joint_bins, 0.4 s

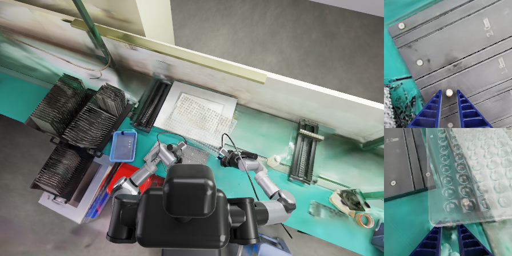R joints -13 -54 36 -91 -84 32 -144, 357 -203 13, 40 57 -72, 82 -57 0, 22. L joints -26 24 -36 -102 27 83 87, 335 73 27, 21 -21 -96, -70 -71 0, 23. Camera 20 -39 1330, 38 1 -93, 1 -100 -1

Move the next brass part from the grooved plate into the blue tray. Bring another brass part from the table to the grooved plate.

128 128 128 128 128 128 128 0 127 127 129 129 129 129 128 0
